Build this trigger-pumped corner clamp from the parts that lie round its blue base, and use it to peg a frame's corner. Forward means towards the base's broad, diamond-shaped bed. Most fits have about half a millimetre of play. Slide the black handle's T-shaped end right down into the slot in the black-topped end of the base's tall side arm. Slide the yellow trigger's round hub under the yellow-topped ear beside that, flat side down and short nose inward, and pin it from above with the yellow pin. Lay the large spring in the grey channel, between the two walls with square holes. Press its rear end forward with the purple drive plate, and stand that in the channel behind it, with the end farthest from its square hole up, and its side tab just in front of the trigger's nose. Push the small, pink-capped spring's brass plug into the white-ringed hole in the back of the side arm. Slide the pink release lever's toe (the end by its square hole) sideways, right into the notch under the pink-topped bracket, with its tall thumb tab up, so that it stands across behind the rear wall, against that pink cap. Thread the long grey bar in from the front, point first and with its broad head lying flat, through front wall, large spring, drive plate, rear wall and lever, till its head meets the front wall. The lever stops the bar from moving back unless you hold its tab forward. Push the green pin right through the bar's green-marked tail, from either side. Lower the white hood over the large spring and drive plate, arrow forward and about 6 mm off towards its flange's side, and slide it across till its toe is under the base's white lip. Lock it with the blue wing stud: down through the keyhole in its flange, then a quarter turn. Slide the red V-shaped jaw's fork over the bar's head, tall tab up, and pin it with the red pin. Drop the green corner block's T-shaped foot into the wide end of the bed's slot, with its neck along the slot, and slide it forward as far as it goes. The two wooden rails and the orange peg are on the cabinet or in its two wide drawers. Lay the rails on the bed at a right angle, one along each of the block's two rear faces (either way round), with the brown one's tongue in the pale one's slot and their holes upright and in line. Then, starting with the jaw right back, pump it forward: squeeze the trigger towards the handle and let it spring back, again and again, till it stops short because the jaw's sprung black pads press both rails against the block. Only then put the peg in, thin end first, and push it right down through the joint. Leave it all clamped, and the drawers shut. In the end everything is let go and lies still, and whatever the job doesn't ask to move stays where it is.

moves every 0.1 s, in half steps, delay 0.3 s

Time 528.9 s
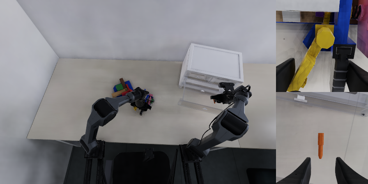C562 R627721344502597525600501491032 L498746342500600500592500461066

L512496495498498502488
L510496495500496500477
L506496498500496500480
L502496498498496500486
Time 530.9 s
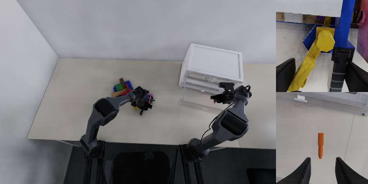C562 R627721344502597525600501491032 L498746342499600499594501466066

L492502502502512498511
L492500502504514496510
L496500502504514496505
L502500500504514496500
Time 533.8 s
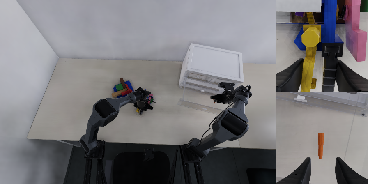C562 R627721344502597525600501491032 L500745341501600500591499459041

hold
hold
hold
hold
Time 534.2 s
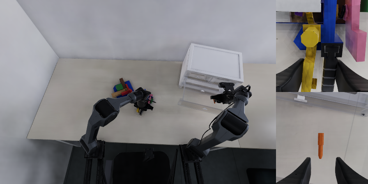C562 R627721344502597525600501491032 L501745341500600500591500459040

hold
L498502502500496500514
L494502506500496500509
L490502506500498500519
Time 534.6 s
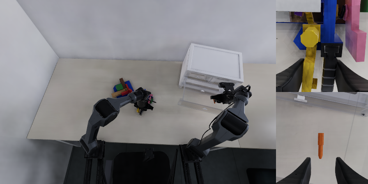C562 R627721344502597525600501491032 L501745340500600500591500459040

L488500505500506498513
L484500505500510498522
L482498503500512498516
L486496501500514498507
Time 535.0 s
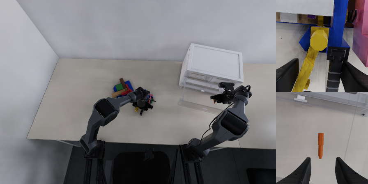C562 R627721344502597525600501491032 L499746342499600500594501465059

L488492503502514498517
L488490505502516498516
L486488505502516498508
L490488505502516496500
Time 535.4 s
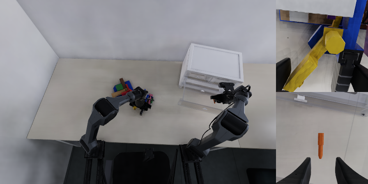C562 R627721344502597525600501491032 L497747342498600499594502467082

L496486504502516496500
L498488502504516496500
L500486502504514496500
L500486502502514496500
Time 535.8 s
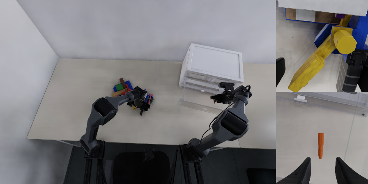C562 R627721344502597525600501491032 L495747343498600499594502467093

L500486502502514498500
L500490502502514498500
L500494500502510498500
L498498498500506500500
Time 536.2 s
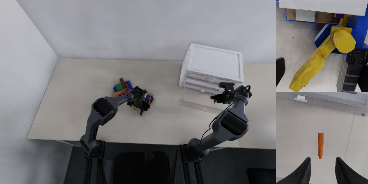C562 R627721344502597525600501491032 L495747343498600499594501466093

hold
hold
hold
R494516502492500500500
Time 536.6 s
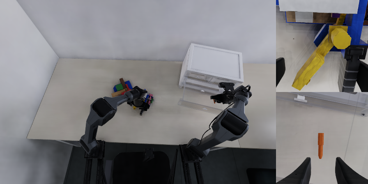C562 R627721344502597525600501491032 L495746343499600500592501461093

R492530504486502501500
R490534506486502501500
R494532504490502501500
R496526506494500498500
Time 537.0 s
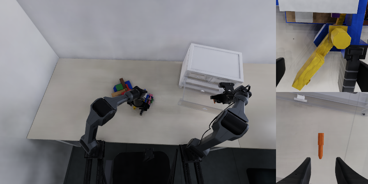C562 R627722344501597525600501491032 L495746343499600500592501461094

R500522508
R500518506
R500518504
R498520502
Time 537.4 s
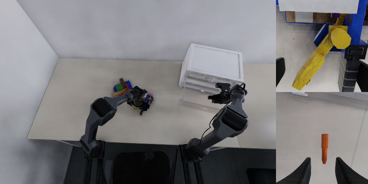C562 R625727345501598518599501490032 L495746343499600500592501461094

R498524502
R498526502
R496520500
R496512500
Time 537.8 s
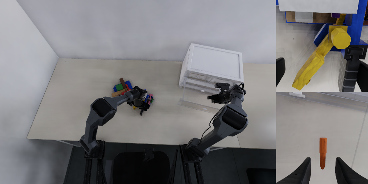C562 R626729346502598518600500490032 L495746343499600500592501461094

R496508498
R496508498
R496508498
R496508498
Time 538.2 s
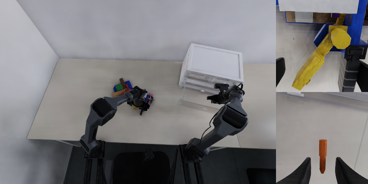C562 R626731346502598518599500490032 L495746343499600500592501461094

R496506500
R498506498
R498504498
R498504498
R498504496
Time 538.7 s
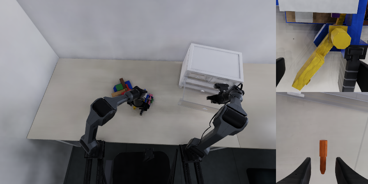C562 R626731347502598518600500490032 L495746343499600500592501461094

R498504496498500502468
R498504496498500502468
R498504496498500502483
R500504496498502502494
R500504496498502502494
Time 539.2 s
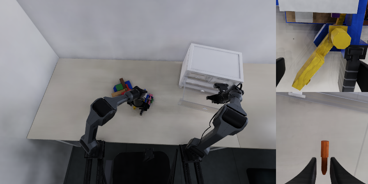C562 R626731347502598518600500491017 L495746343499600500592501461094

R500504496498502502494
R500504496
R500504496
R500504496
R500504496
R500502496
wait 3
R500480496 L500478500
R500458492 L500454500
R495434488 L500444498498494494500
R493412488504500496494 L498442498494488490500
R492392490515498487494 L498458496489482485491
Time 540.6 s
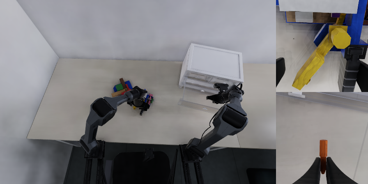C562 R626731347502598518599500490007 L495746343499600500592501461094

R487384489521498481494 L498470494487480483491
R485392489523498481494 L500478492487480483495
R473402481523496481494 L497482490485478483493
R465406480527494481494 L497482488483476481494
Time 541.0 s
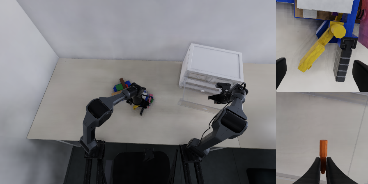C562 R624722343501598517599501489007 L495737343505600496595494468088

R465416484525494481494 L497482490485480483500
R456428504527488481494 L502478494485478479493
R449436525529480481494 L502472494485474477493
R445454553531474482494 L504470498485472475490
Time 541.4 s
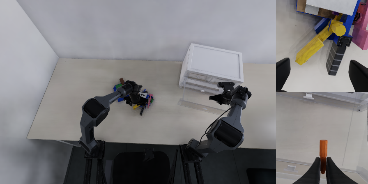C562 R620709338509596527599494489007 L495734342516598490597482483079

R444468573531472484494 L504470500487472477493
R450478575529472486494 L504474502489478479500
R448482575527472487494 L504474504491480480494
R444486575525472489494 L504472506491480480494
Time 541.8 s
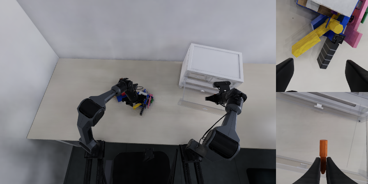C562 R612704341512592537599488497007 L495731342530594485595469500068

R438490579525472489494 L504470506491478478500
R455486558522480493494 L502480504495486484500
R453486554522480493494 L502478506495486484493
R443486557522478493494 L503476510495484484493
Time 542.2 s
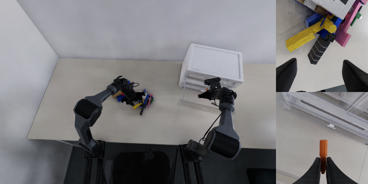C562 R604706351510588547598483510007 L496726343542589484590460515061

R429490564526474493494 L503470514493480480500
R448486549522482493494 L503476510497486486500
R446484547522482493494 L501476510497484486494
R436484549524480493494 L501472514497482484494
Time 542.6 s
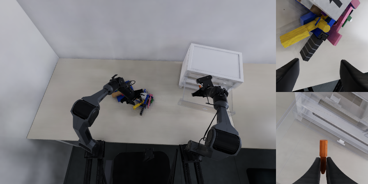C562 R595708358506584554596480520007 L496723344552584486584453525054

R425488554526476493494 L499468518495478480500
R444482541522482495494 L499476514497484484500
R442482537522482495494 L499476514499484484493
R430482538524480495494 L497472516499482484493
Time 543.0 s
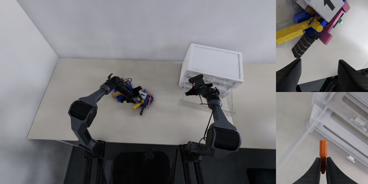C562 R586711364502580559593477529007 L496719346560579488577447535049

R416486540526478495494 L495466522497478480500
R438482531522484497494 L497474516499486486500
R437480527522484497494 L497472518499486486494
R427480526524482497494 L495470518499482484494
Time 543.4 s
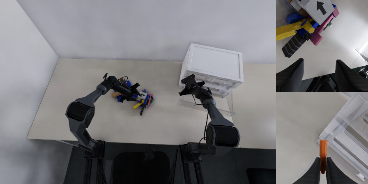C562 R576714369497576564589473536007 L496715349568573494568441544042

R413482528526478497494 L491464522497478480500
R435478523522484497494 L495474516499484484500
R435478517522484497494 L499484510502492492500
R425480514524482497494 L500492502
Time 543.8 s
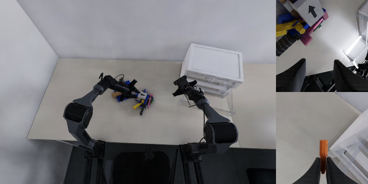C562 R565716371492572569585469543007 L495711352574567500558437552037

R411482513528478497494 L500496500
R433478513524484497494
R434476507524486497494
R426476502526484497494
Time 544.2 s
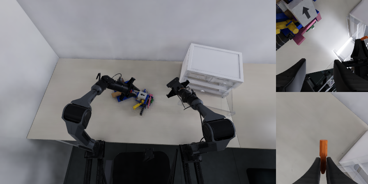C562 R556718372487569571581465548007 L495708354577564504552435556036

R412478498528480497494
R436476501522486499494
R436474497524486499494
R427474490526484499494
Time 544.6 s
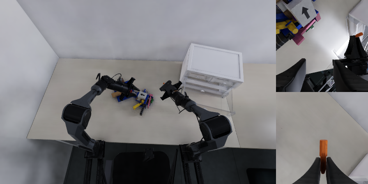C562 R543720372480563575574459553007 L495708354577564504551434555036

R413476482530480498494
R435472489524486499494
R439470485524486499494
R433470477526484499494
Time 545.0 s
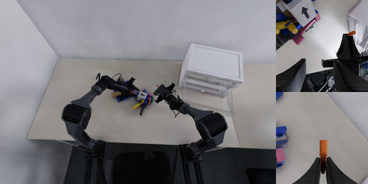C562 R532722369475557578568453557007 L495708354577564504551434555036

R426474472528482499494
R441472479524486501494
R451470482524488501494
R457468482522490503494
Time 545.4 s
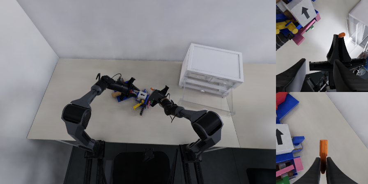C562 R523722365470553579562448558007 L495708354577564504551434555036

R459468482522490503494
R463468484520492503494
R467466488518494503494
R472466491516494503494
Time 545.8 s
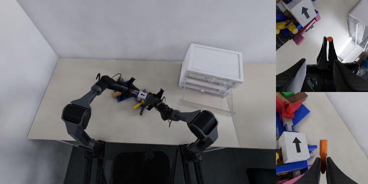C562 R515723361464547581556441559007 L495708354577564504551434555036

R476468493514496503494
R478470493514496503494
R476470493514496503494
R476468493514494503494
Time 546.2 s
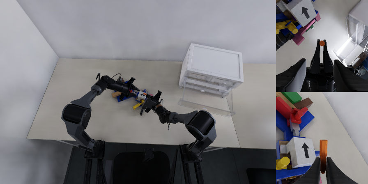C562 R511723357461543581553438558007 L495708354577564504551434555036

R482468497512496505494
R486468501510498505494
R488468503510498505494
R488470503510498505494
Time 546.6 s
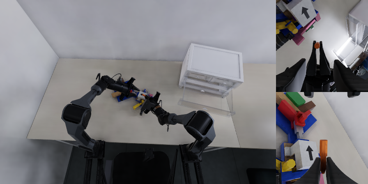C562 R509723356460542582551436558007 L495708354577564504551434555036

R488468503510498505494
R486468503510498505494
R488472503508498504494
R492476502506498504494
R494480504506500504494
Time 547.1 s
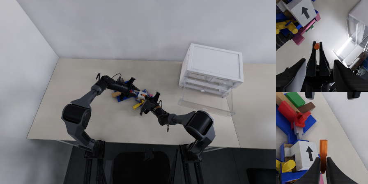C562 R509723355459540582551435557007 L495708354577564504551434555036

R496484504
R496490502
R498494502
hold
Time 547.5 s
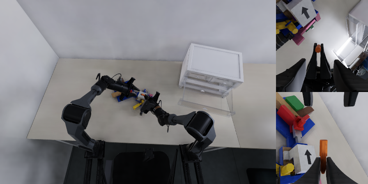C562 R508721355459538583551434556007 L495708354577564504551434555036

hold
hold
hold
L512512503498502498500
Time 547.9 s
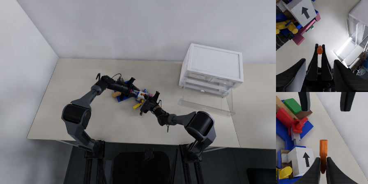C562 R507720356458537583551434555007 L495708354577564504551434555036

L522520505498504496500
L524524507496504496500
L526524505
L524520505
L522516507
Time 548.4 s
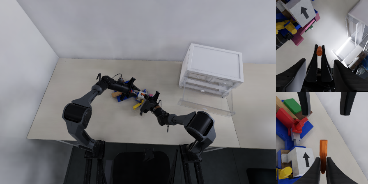C562 R507720356458537583551434555007 L496709355578563503551434555036

L518512507
L516510505
L516512505
L518514505
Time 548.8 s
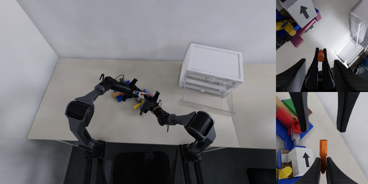C562 R507720356458537583551434555007 L499712355578562502551434556036

L520514505
L516510503
L510506503
L506504504
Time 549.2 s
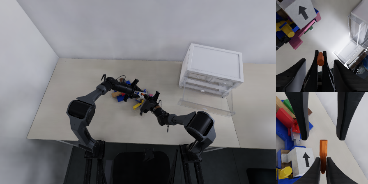C562 R507720356458537583552434555007 L501714355578562502551434556036

L506504504
L506504504
L506504504
L504502502
hold
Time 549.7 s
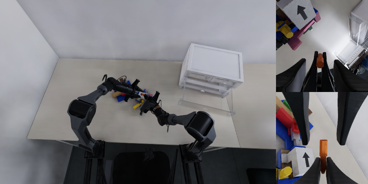C562 R507720356458537583552434555007 L502715355578562502551434556036

hold
L500500500500502500464
L500500500500502500464
L500500500500502500479
